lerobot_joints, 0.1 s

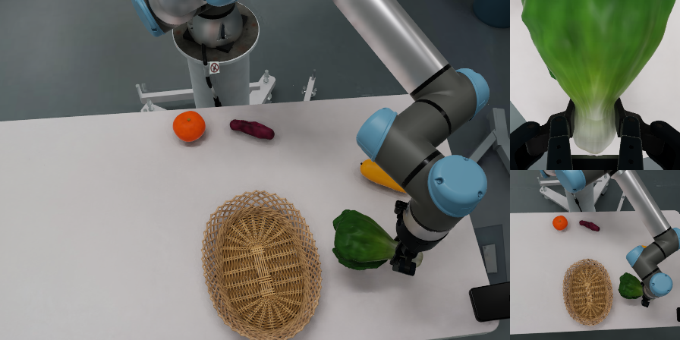R joints 152 -133 -63 -74 90 146, 480 615 95, 0 0 -100, -100 -9 0, 42. Camera 850 452 970, -43 -16 -89, -38 92 2
{"j1.pos": 151.6, "j2.pos": -133.1, "j3.pos": -63.1, "j4.pos": -73.9, "j5.pos": 89.6, "j6.pos": 146.1, "grip.pos": 48}

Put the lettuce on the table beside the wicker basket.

{"j1.pos": 152.5, "j2.pos": -133.9, "j3.pos": -62.4, "j4.pos": -73.9, "j5.pos": 89.7, "j6.pos": 144.9, "grip.pos": 3}
